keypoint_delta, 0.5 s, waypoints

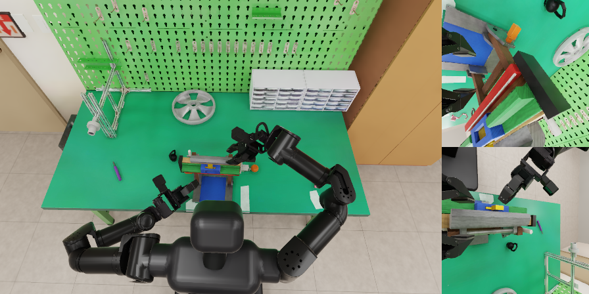R 34 1068 630, -70 72 6, 7 -2 100, 52. L -144 1233 568, 51 45 73, 65 -76 1, 53. Camera 1428, 0 84 54, 100 0 0

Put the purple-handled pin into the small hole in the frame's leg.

R500499500500501496500500505 L365550525413556533391507506
